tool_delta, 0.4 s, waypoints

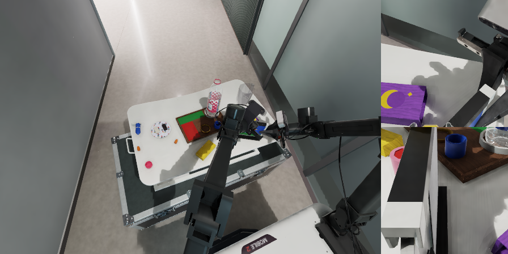R 329 650 417, -92 36 15, 16 1 99, 5. L 269 576 426, 74 41 54, 59 0 -81, 18. Camera 709, 0 83 56, 100 0 0

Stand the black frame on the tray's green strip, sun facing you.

R502500508501501499495 L498501501500498500483
